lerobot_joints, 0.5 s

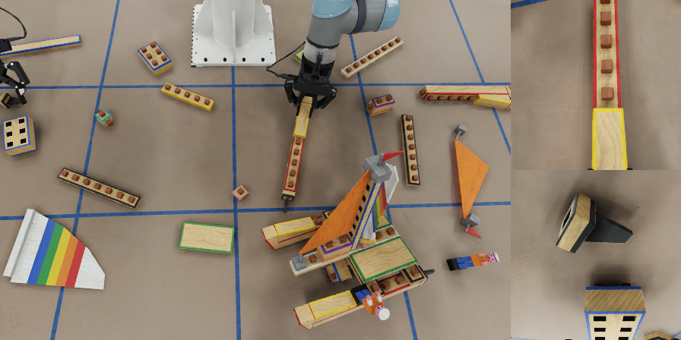R joints 5 -125 99 -2 51 244, 327 -591 79, 68 20 -71, -28 96 0, 85. L joints -19 -108 -112 -100 -89 -62, 344 189 61, 24 -4 -97, -27 -96 -3, 31. Camera 851 -9 816, -41 6 -91, 5 100 5
{"right_j1.pos": 4.8, "right_j2.pos": -125.1, "right_j3.pos": 98.8, "right_j4.pos": -2.1, "right_j5.pos": 51.1, "right_j6.pos": 244.2, "right_grip.pos": 97, "left_j1.pos": -19.2, "left_j2.pos": -108.2, "left_j3.pos": -111.8, "left_j4.pos": -100.1, "left_j5.pos": -89.4, "left_j6.pos": -61.8, "left_grip.pos": 36}

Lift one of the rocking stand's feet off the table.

{"right_j1.pos": 12.6, "right_j2.pos": -115.8, "right_j3.pos": 90.4, "right_j4.pos": -0.1, "right_j5.pos": 58.2, "right_j6.pos": 239.2, "right_grip.pos": 96, "left_j1.pos": -19.1, "left_j2.pos": -107.8, "left_j3.pos": -114.6, "left_j4.pos": -97.7, "left_j5.pos": -89.3, "left_j6.pos": -61.7, "left_grip.pos": 91}
